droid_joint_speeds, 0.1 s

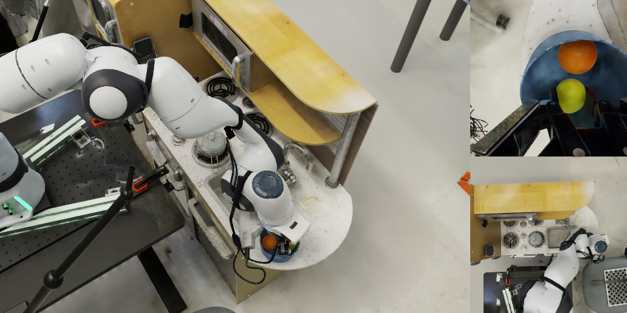R joints -13 71 -26 -83 55 154 -40, 575 -424 112, 18 -9 -98, 50 86 1, 35. Camera 191 -794 1363, 28 46 -84, 86 -51 0

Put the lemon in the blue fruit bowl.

[0.00, 0.00, 0.00, 0.00, 0.00, 0.00, 0.00, 1.00]
